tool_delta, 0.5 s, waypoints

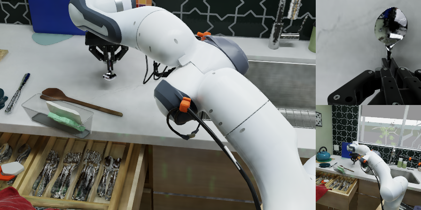R -161 701 1137, -1 100 7, -100 -1 -4, 9. Camera 1002, 0 61 80, 100 0 0

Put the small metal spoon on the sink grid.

R502339494496502433491
